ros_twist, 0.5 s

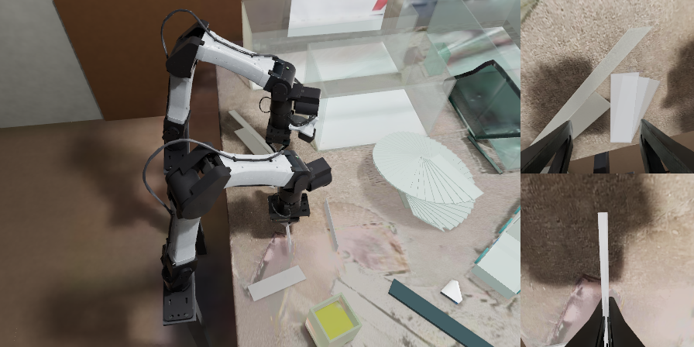R 300 -116 56, -1 1 -100, 100 -3 -1, 3. L 313 118 108, 0 -2 -100, -29 -96 2, 60. Camera 159 -673 1082, 7 58 -81, 99 -12 0

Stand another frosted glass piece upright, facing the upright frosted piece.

right_twist: {linear: {x: 0.000, y: -0.002, z: 0.000}, angular: {x: -0.02, y: -0.01, z: 0.05}}
right_gripper: {position: 0.000}
left_twist: {linear: {x: 0.001, y: 0.000, z: 0.000}, angular: {x: 0.00, y: 0.00, z: 0.00}}
left_gripper: {position: 0.060}
